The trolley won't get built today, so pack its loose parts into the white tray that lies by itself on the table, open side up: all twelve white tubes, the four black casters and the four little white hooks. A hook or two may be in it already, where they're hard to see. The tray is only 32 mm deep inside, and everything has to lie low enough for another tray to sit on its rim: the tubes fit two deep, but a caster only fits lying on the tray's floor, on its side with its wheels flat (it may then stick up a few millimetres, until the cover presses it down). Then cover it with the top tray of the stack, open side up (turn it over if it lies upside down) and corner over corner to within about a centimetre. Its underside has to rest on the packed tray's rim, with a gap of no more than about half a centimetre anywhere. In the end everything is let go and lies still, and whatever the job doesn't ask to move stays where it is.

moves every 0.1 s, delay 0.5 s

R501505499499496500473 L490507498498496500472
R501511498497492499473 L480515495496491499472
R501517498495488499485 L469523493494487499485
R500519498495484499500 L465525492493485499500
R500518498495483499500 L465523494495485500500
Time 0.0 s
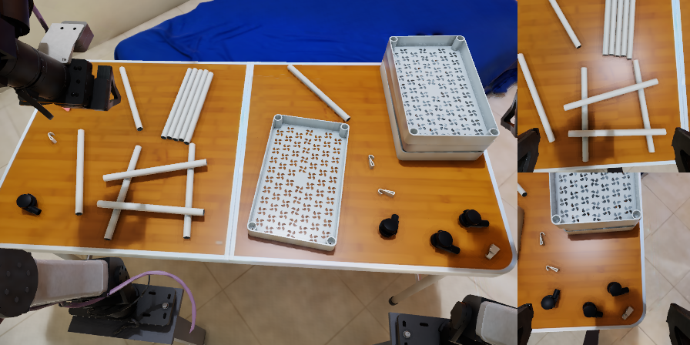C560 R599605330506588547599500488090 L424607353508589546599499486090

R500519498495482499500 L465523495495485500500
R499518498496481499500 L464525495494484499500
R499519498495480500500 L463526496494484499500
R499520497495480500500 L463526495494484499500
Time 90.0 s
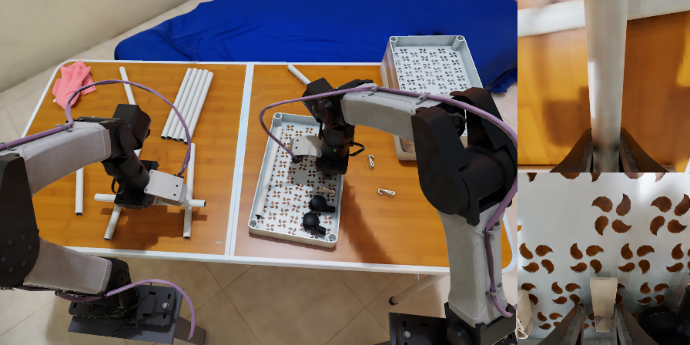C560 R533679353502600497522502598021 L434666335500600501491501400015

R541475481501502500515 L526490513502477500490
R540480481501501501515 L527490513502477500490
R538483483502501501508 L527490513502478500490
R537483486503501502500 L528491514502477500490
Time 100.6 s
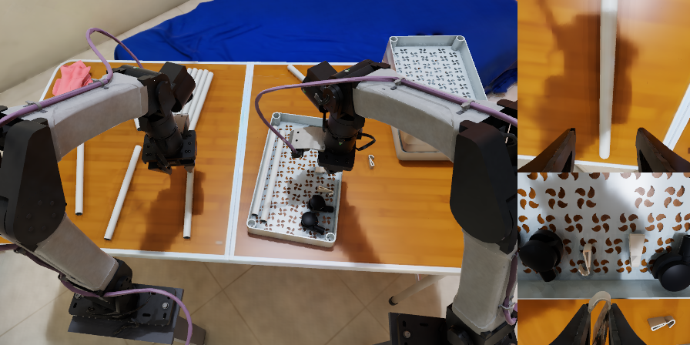C560 R531661346499600499523501597012 L450659346500600498600500505040

R498532504
R498544503501499499490
R499545502
R498539503
R497528504
R498522505503500502490
R499515502 L500512501501501500500
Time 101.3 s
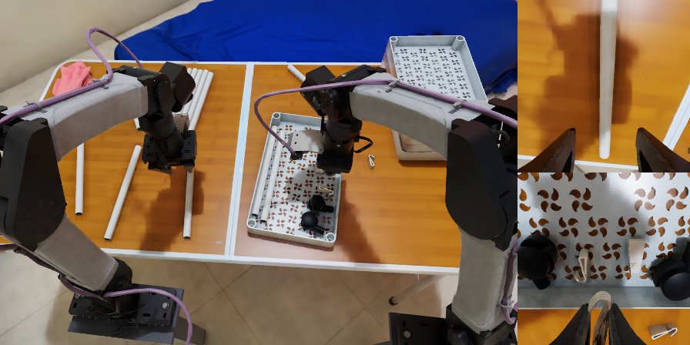C560 R531666346500600499523501597012 L450659346500600498600500505040

R500511500 L501524502
R501507499500500500514 L500539501500502500500
R501506498500500500511 L499550499498502501500
R502506497499500500509 L499546499498502501500
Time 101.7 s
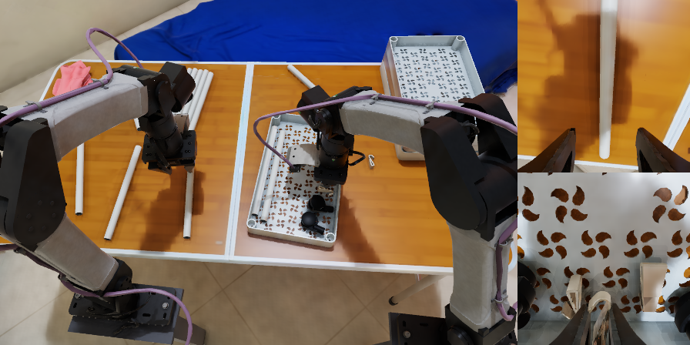C560 R531677346501600499522501597012 L450659346500600498600500505040

R502505498 L500540500
R502505497 L500534501
R502491498 L499533500
R501477498 L498533497
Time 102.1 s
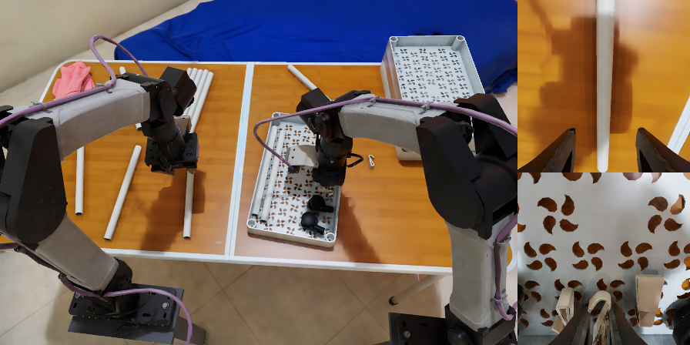C560 R530679347500600500522500598022 L450666347500600500600500505040

R503461499501503501500 L498526495
R504447502503506503500 L498519495
R503445504504507504500 L498514494
R506451505506513506500 L497513492497501501500
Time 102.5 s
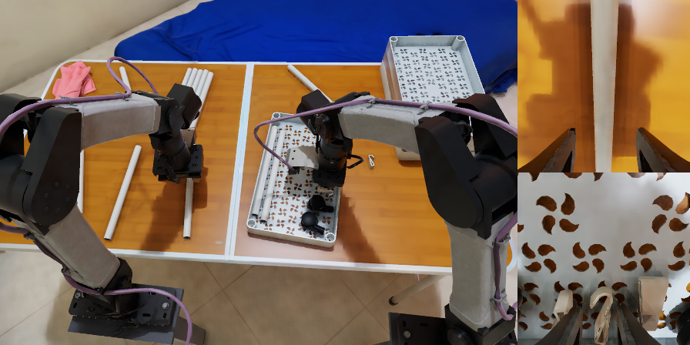C560 R531680347501600500522500598022 L451675348501600501600499504040

R511463505506519508500 L496514490496501502500
R516474503505524510500 L496514489495501502460
R517481502506526511500 L496513489495501502460
R513484504507526512500 L495512489495501502482
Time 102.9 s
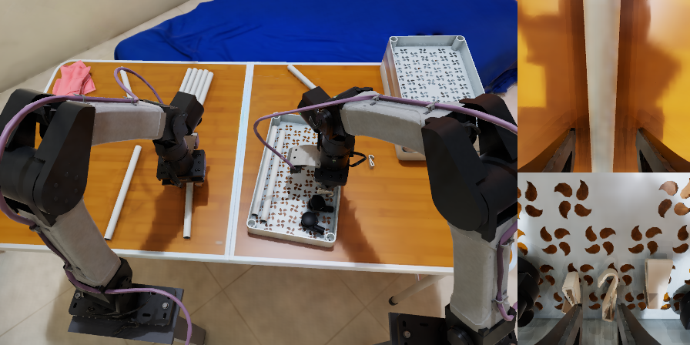C560 R531672346501600499524501597022 L451679349501600502600499504040

R509484507509526513500 L495512489495500502486
R508484510511526513500 L496500489495501502486
R508484511511527513500 L496488489496501502486
R507483512512525512500 L497473490496501502490
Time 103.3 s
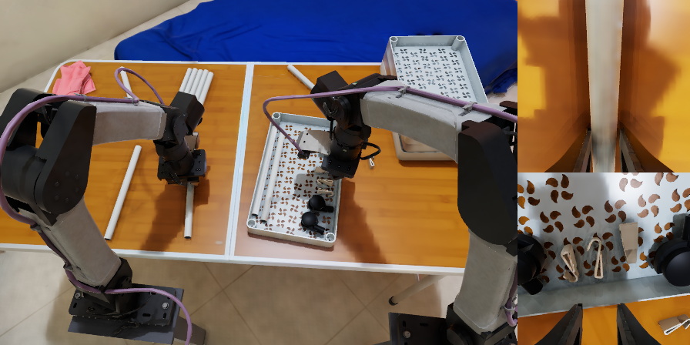C560 R536666346498600503540498592022 L451680349501600502600499503016

R506483513512523511500 L498459491496500502490
R505483513511520510500 L500451496
R506484513511520509513 L515456500500502500490
R507484513512520509513 L526466498499503500490
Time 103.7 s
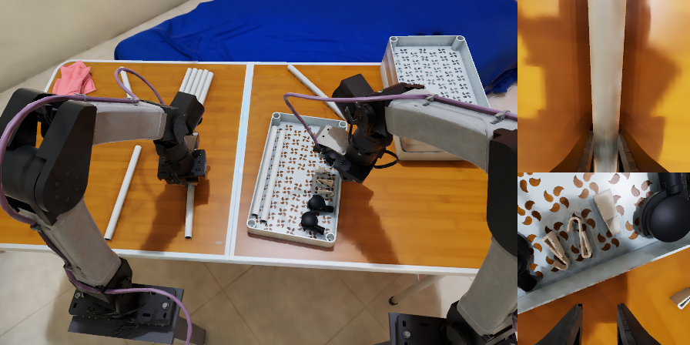C560 R542666344493599509564498577022 L451680349501600502600499503015

R507484512511519508508 L532475497498504501490
R508483513512519507500 L535484499498503501490
R509483515513519507500 L536492500497502501490
R511484514513519506500 L538497501497502502490
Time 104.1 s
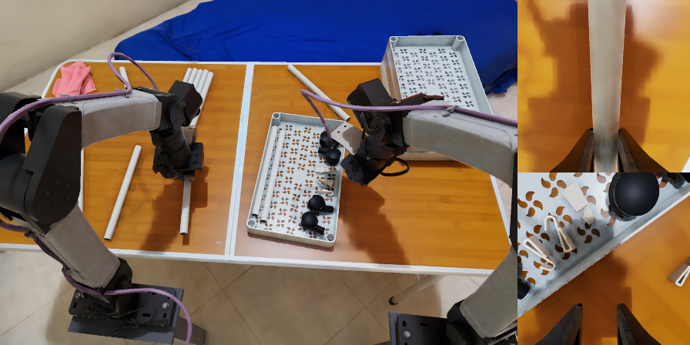C560 R545666345490598517578497562027 L452669349500600501600500502015

R512484514513519505500 L540497502498502501490
R511483516514520505500 L541495504499501501490
R512483516514520505500 L540495504499501501490
R513483516514520504500 L540495504499501501490
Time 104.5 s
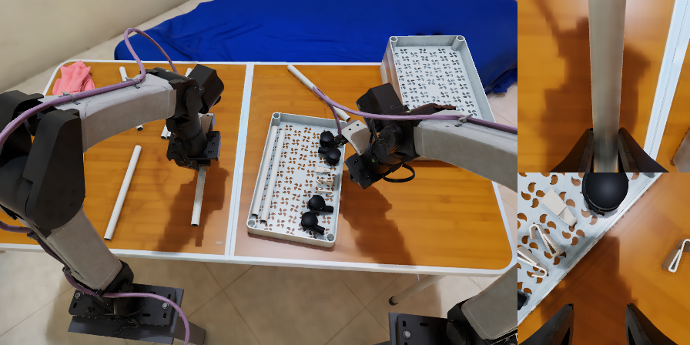C560 R548666344488596524587498548034 L464663350501600501600499494015

R513482516514520504500 L540496504499502501490
R513482515514520504500 L539496503499502501490
R513482515514519504500 L536496503499502501490
R512482515514518504500 L531497501498502502490
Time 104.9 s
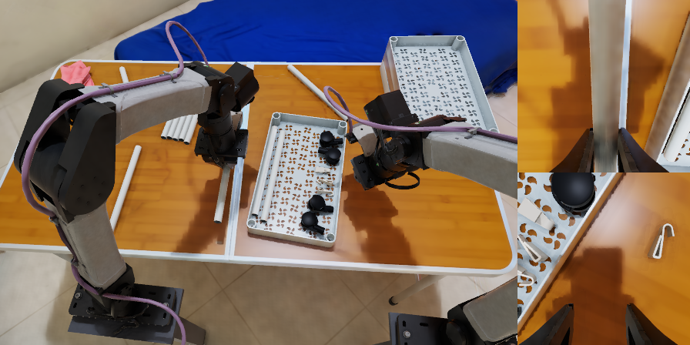C560 R551666344491595531594498533034 L479663351500600500599500488015

R511482515513516503500 L525497500498501502490
R510482515512514503500 L519498500
R508482514511511503500 L514498499498500502490
R507483513511510502500 L511498499
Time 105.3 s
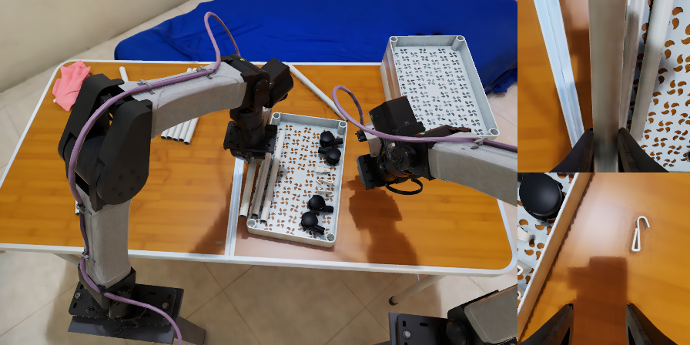C560 R554666345495593537598498519034 L492662353501600501599499483015

R507483512510509502500 L509498498
R506483512510508502500 L508498498
R505483512510507502500 L507498498499500502490
R505483511510507502500 L508499499
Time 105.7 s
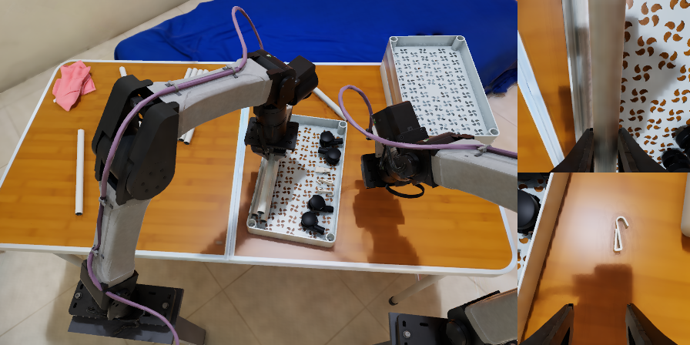C560 R557666345499591542600498506034 L501662354501600501598499479015

R505483511509506502500 L507499499
R505483511509505501500 L506500499
R504483511509504501500 L502499498
R503483511508504501500
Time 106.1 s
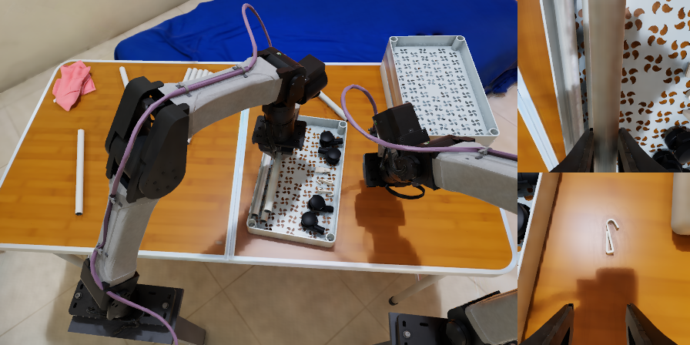C560 R558666346502589545600498500034 L505662354500600500598500478015

R503483511508503501500 L499499498
R502483511508503501500
R502483511508503501500
R502485510507502501500
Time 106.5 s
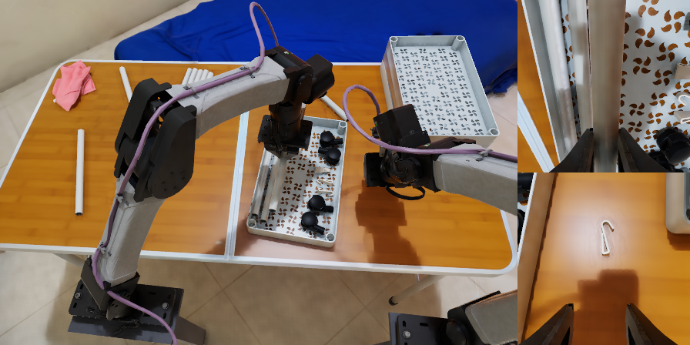C560 R558666346503589546600499497034 L507662354500600500597500477015

R501490507505502501500
R501495504
R501498502
hold
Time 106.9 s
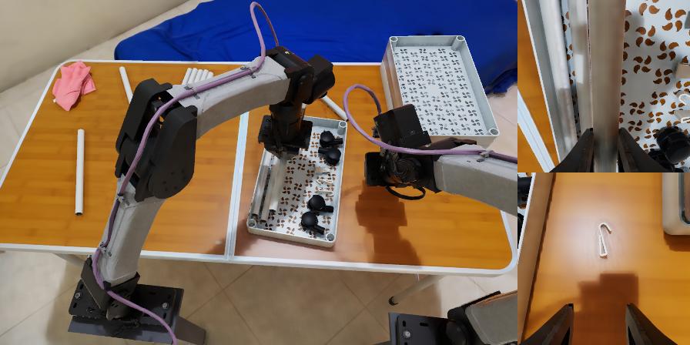C560 R559664347503588548600499495034 L507662354500600499598500478015

hold
hold
hold
R499509507 L500510501
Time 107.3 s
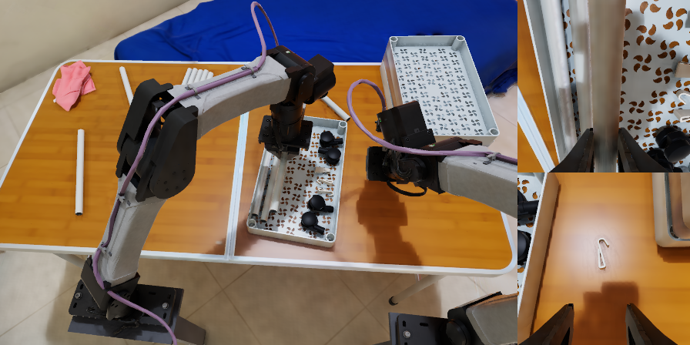C560 R559662349504585552600500494034 L507662354499600499598501479015

R500519514500498500500 L500519500
R500531522 L500532499
R499541525498497500500 L499541498
R496535522499496501500 L500538499
R493526522501495502500 L502533502
R492520523502495502500 L503528503
R492519521502496502500 L501524503
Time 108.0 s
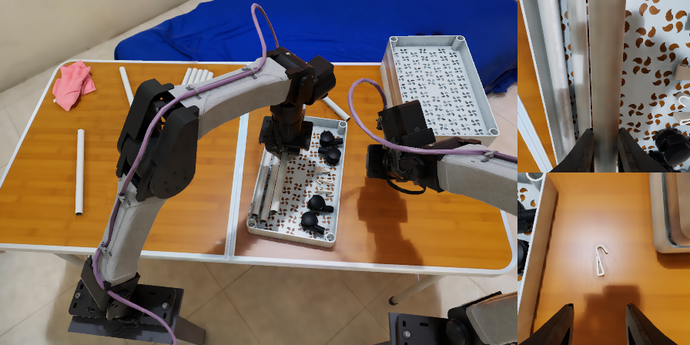C560 R560664351504585553600500492034 L507663354499600499598500479015

R493522517501496502500 L497523502
R494516510500496501500 L497516502
R494510507500496501500 L497511502
R494505505500496501500 L496509499499501500514
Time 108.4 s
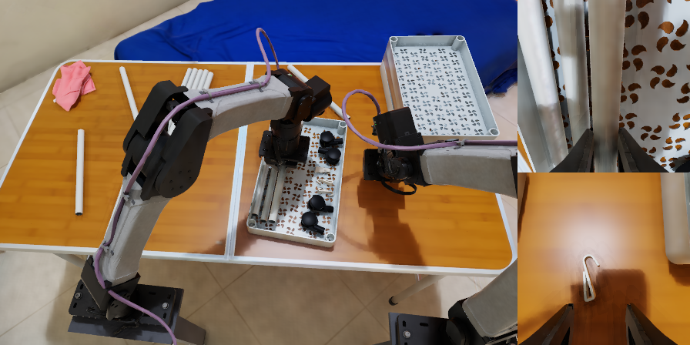C560 R562676357505586551600499492034 L507675353498600498598501478015

R495505504499497501500 L496508497499501500507
R495507502498497501500 L495508497498501501505
R495507501498497501500 L495507497
R496507500498497501500 L497505499
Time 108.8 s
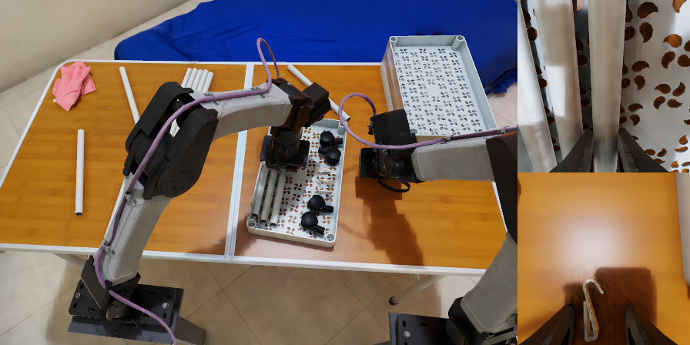C560 R561680360505585552600499492035 L507679354500600500598500478015

R498505499 L497504499
R499504498 L497504499
R500504497 L497504499
R500504497 L497504499
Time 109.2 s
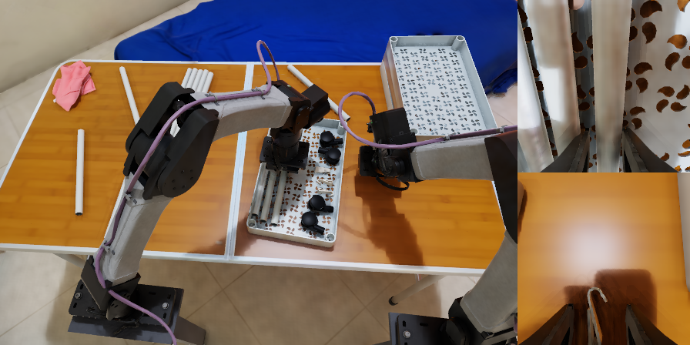C560 R561680361504585553600500494035 L507680354499600500598501478021

R500504497498500500466 L498491498
R500504497498500500466 L497479498
R501504496498500499485 L494465498
R502504495498501499489 L491450499
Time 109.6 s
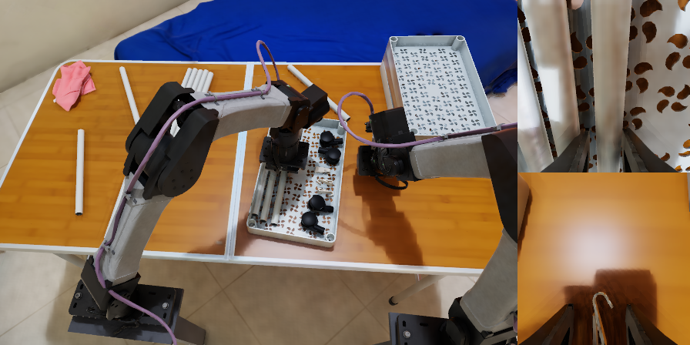C560 R560680362502585553600500495035 L507680354500600499598500478021

R502504495498501499489 L493441502
R502495495498501499489 L482443503504499497500
R502485495 L470451501504498497500
R502477495 L459462499503498497500
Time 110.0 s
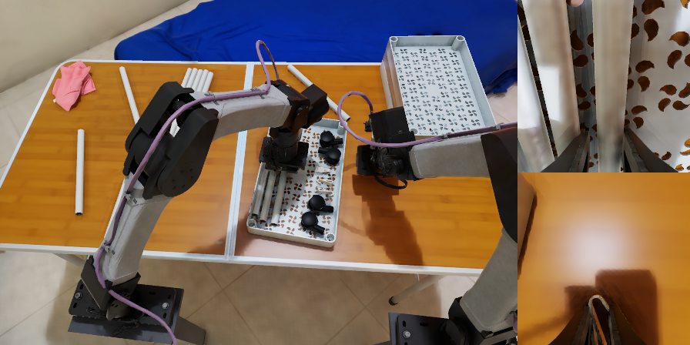C560 R559680362501585553600501496012 L505679352498600497597502478021

R500464495499498499490 L455473498503498498500
R497452499501495499490 L457479499503499498500
R494442504503493500490 L461480501505500497500
R493452505504494501490 L478480505506501496500
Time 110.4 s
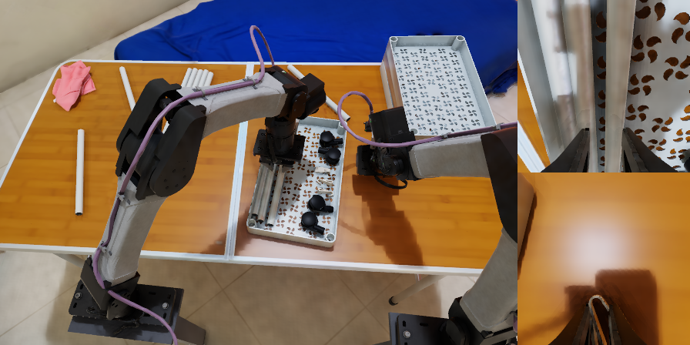C560 R560680362501585553600501496012 L502671352497600496597502478021

R491466501502490501490 L478480506506500496500
R489478496500487500490 L474481506507500496500
R487479496499483500490 L463482502506500496500
R488476501502487501490 L473481504506500497500
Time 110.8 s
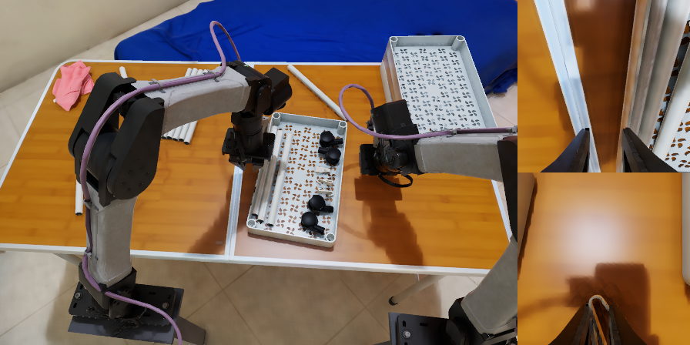C560 R560675359502588547600499498012 L486667350496600493598503481021

R487475504503486501490 L475480506506501496500
R486476503503484501490 L474482506506501497500
R484476503503482501490 L464484501505501498500
R486478504504486501490 L473483503505500498500
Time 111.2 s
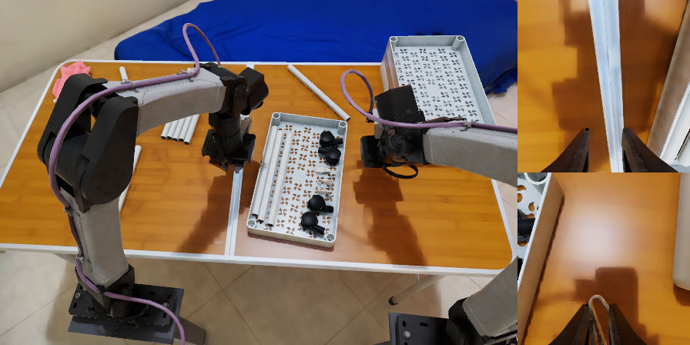C560 R558669358498590544600498508012 L473666349496600493599502483021

R486479503503485501490 L473483504506501498519
R485481502503484501490 L471484504506501498519
R483481502502482501490 L462485501505501498511
R486483502502486502490 L472484504506500498500
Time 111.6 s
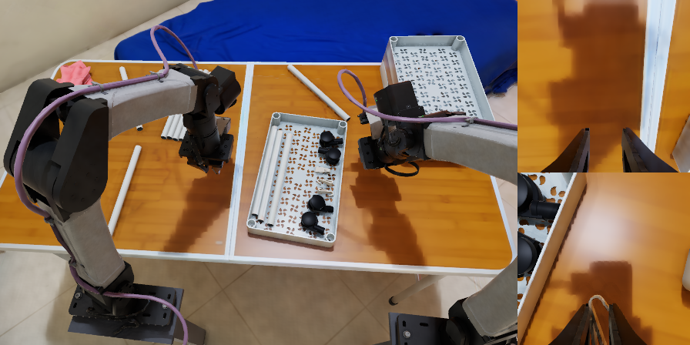C560 R556667357493591541598498520012 L464665349498600494599501484021

R486485501502485501490 L473484504506502498500
R485488500501483501490 L470485503506502499500
R483488499500481500490 L461486501505501499500
R485489500501485501490 L471486503505501500500
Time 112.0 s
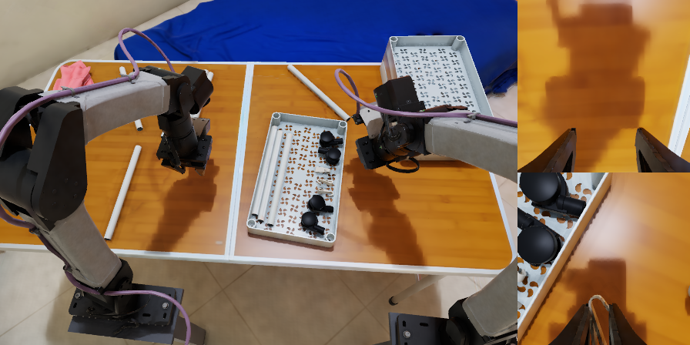C560 R553666357489592538594498533012 L453664348498600494599501486040

R484489499500485500490 L472486503505502500500
R483490497500483500490 L469486502505503500500
R480489498500481500490 L459486500505501500500
R484490498501485501490 L470486501505501500500
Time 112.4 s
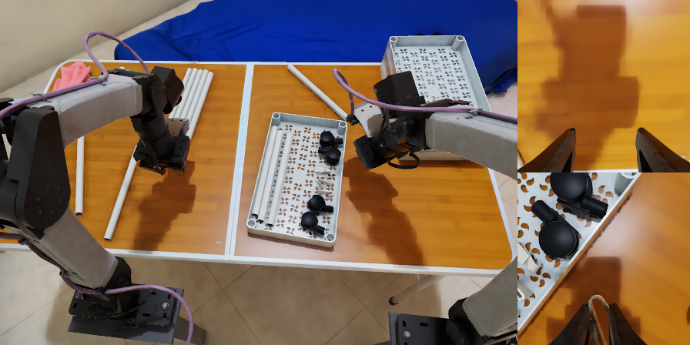C560 R551664356484592534589499545012 L442664347499600494599500487040

R484490497500484500490 L472486501505503500500
R483490496499482500490 L469487500504503501500
R481490497499481500490 L462487499504502501500
R478490495499477499490 L463486499504501501500
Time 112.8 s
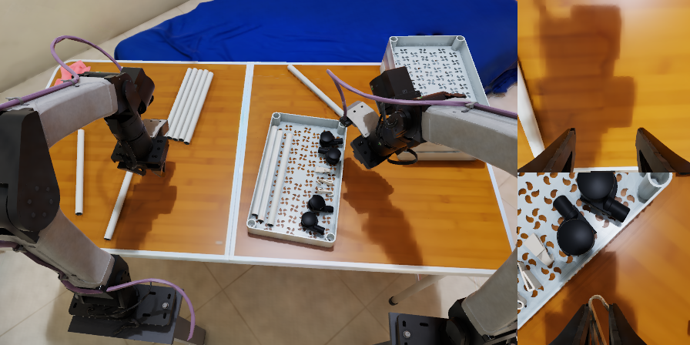C560 R548664356481594529581498559012 L429663347500600494600499490040

R479491492499476499490 L470486500504503501500
R481491493499479499490 L480486501504503501500
R481491492499478499490 L489486503504503501500
R481491492499477499490 L495486505504503502500
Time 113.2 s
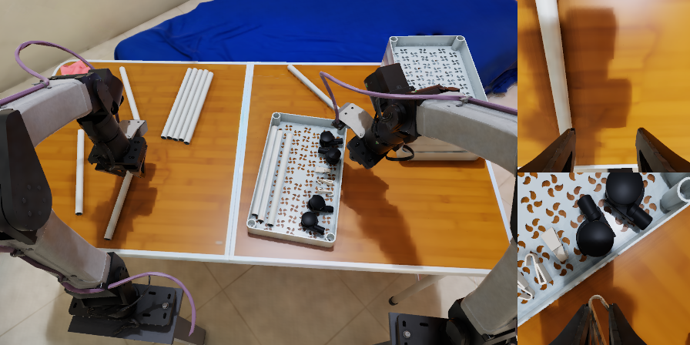C560 R545663355479595524573499568012 L420663347501600495600498491040

R483491493499480499490 L498486505504502502500
R484491493499482499490 L498486505504501502500
R485491493499483499490 L498486505504500502500
R485491493499483500490 L498486506504500502500
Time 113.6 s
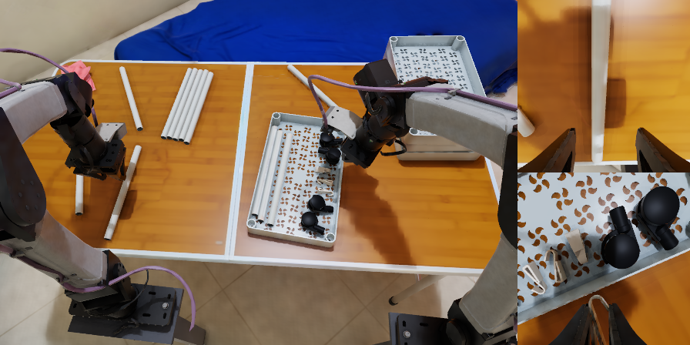C560 R541663354477596517556499583012 L411663345502600495600498491040

R486492493499485500490 L498486506504500502500
R486492493499485500490 L498489506504500501500
R486492493498485500490 L499494503
R488492495499489501490
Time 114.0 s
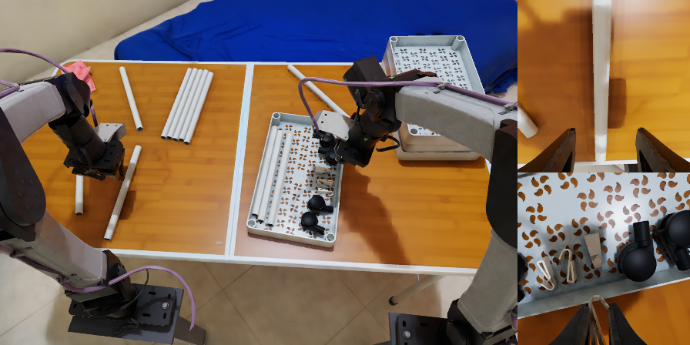C560 R537662353478597511541499591012 L411663345502600495599498489040

R491492495499492501490
R494492495500495502490
R493492497500497502490
R493492498500497502490
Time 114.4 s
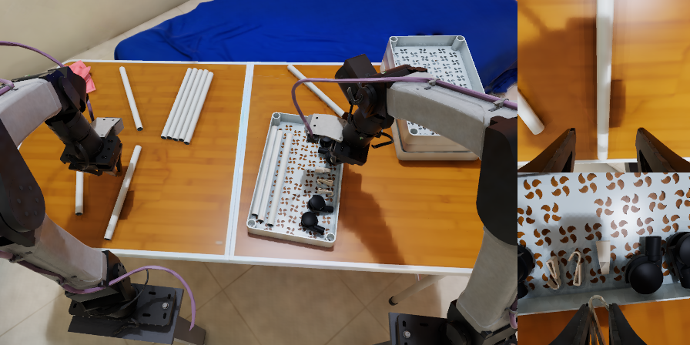C560 R535662352479597508530499595012 L410659347501600499599499489040

R493492498500498503490
R493493498500498503490
R496496498
R497496499
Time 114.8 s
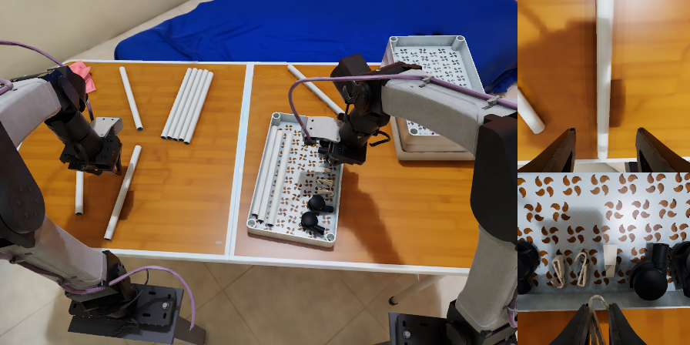C560 R534662352479598505524500597012 L410659347501600499599499489040

R499496500
R499496501
R500497501
R500497501
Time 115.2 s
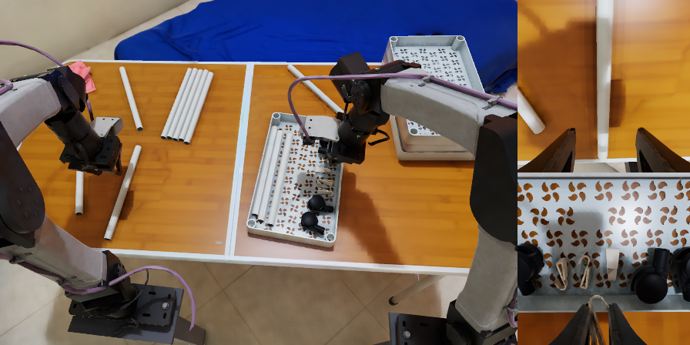C560 R532661351478597504522501598012 L410659347501600499599499489040

R500497501
R500497501
R500497501
R500498501
